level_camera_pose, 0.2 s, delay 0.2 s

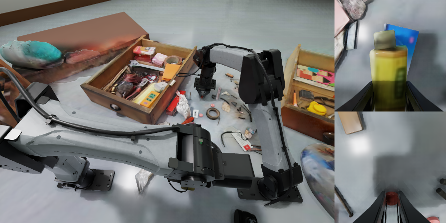R 167 544 512, 0 100 -2, 97 -1 -24, 16. L 48 445 105, 8 98 20, 99 -5 -17, 39. Camera 557, -3 80 60, 100 4 0
R542636378500600498597499476016 L512611276508598520599495483039

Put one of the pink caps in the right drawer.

R543627378500600501597500478000 L510607283508598519598495483037
